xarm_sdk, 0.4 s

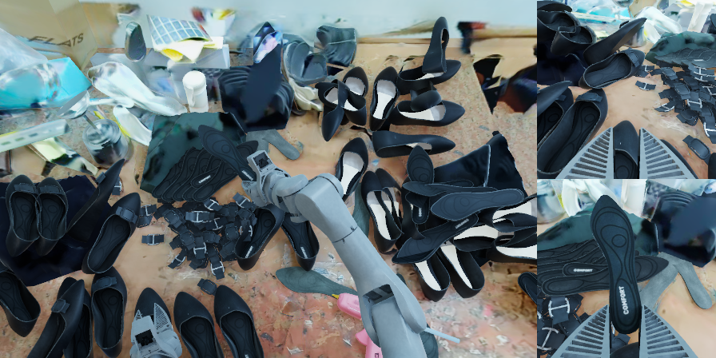R 661 -19 127, 56 29 -78, 53 -85 6, 37. L 306 227 130, 71 30 -64, 39 -92 -1, 30. Camera 24 -43 1277, 49 -1 -87, -2 -100 1
right.set_servo_cartesian([661.3, -18.9, 126.6, 175.7, -38.7, 34.6])
right.set_gripper_position(262)
left.set_servo_cartesian([306.3, 227.0, 129.6, -179.4, -50.4, 22.4])
left.set_gripper_position(215)

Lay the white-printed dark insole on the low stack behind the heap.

right.set_servo_cartesian([710.2, 66.6, 105.8, 179.1, -40.5, 23.6])
right.set_gripper_position(221)
left.set_servo_cartesian([306.1, 226.7, 129.4, -179.4, -50.3, 22.4])
left.set_gripper_position(218)
